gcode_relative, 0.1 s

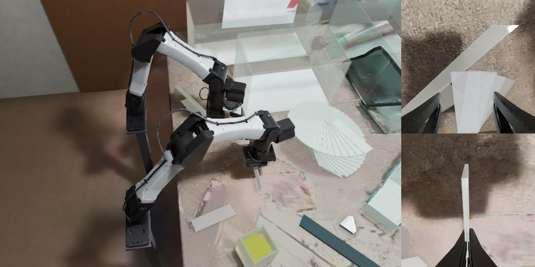R 425 -115 55, 1 -1 -100, 100 0 1, 3. L 311 107 57, 0 0 -100, -17 -99 0, 60. Camera 159 -673 1082, 7 58 -81, 99 -12 0

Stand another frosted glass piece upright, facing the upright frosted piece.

T1 G91 G1 X0.3 Y0.0 Z-2.7 A0.1 B-0.1 C-0.4 S0.0
T2 G91 G1 X-0.2 Y0.0 Z-3.4 A0.0 B0.0 C0.0 S59.5
